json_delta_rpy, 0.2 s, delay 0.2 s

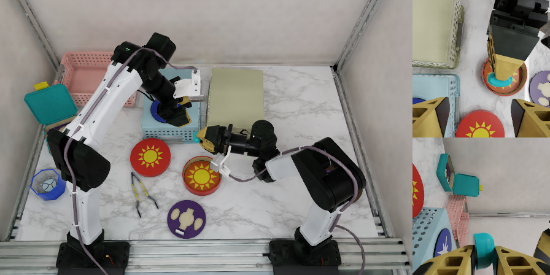R 295 0 186, 21 98 -1, 0 1 100, 16. L 328 32 261, -5 -56 -83, -100 2 5, 52. Camera -170 -2 969, 51 -2 -86, -1 -100 1

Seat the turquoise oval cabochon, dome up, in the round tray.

{"right": {"position": {"x": 0.0, "y": 0.0, "z": -0.3}, "grip": 0.00}, "left": {"position": {"x": -3.5, "y": 0.9, "z": -4.7}, "rotation": {"roll": 0.3, "pitch": 0.9, "yaw": -0.2}}}
